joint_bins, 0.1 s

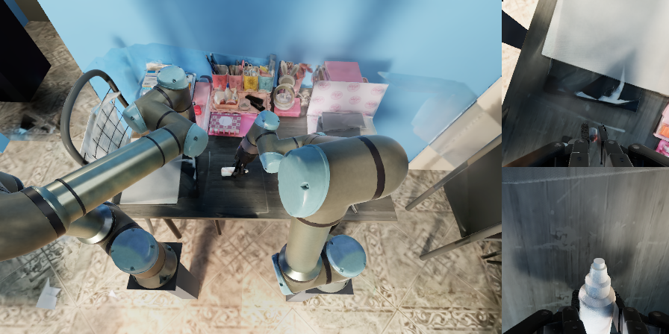R joints 105 -79 128 -140 -67 -75, 363 42 44, -10 38 -92, -99 -2 10, 35. L joints 55 -104 122 -108 -91 35, 377 192 194, 0 0 -100, 94 34 0, 12. Camera -184 -14 996, 51 -1 -86, 2 -100 2

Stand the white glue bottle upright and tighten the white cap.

131 127 125 132 123 161 0 128 128 128 128 128 128 1
